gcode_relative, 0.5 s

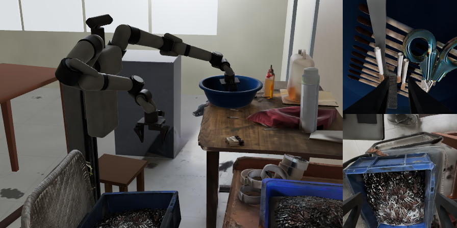R 314 -181 40, 4 0 -100, 100 1 4, 89. L 493 544 45, 2 19 -98, -91 -39 -9, 23. Camera 891 -1605 719, -31 89 -34, 94 33 0

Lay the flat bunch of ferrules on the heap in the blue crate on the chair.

T1 G91 G1 X33.1 Y20.2 Z19.8 A8.7 B0.5 C-2.8 S89.3
T2 G91 G1 X-4.8 Y-2.8 Z36.5 A-0.1 B-0.1 C0.1 S23.8
